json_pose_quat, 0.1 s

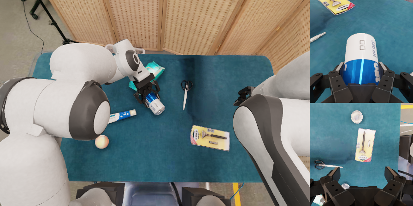R 341 -259 326, 2 0 -100, -100 1 -2, 85. L 492 33 37, -53 -47 -71, -66 75 0, 62. Camera 166 14 863, 36 1 -93, 6 -100 1
{"right": {"position": [0.341, -0.259, 0.326], "rotation": [0.010, -0.705, 0.709, -0.006], "gripper": 0.085}, "left": {"position": [0.492, 0.033, 0.037], "rotation": [0.359, 0.325, -0.864, 0.136], "gripper": 0.062}}

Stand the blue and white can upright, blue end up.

{"left": {"position": [0.492, 0.033, 0.056], "rotation": [0.359, 0.326, -0.864, 0.135], "gripper": 0.022}}
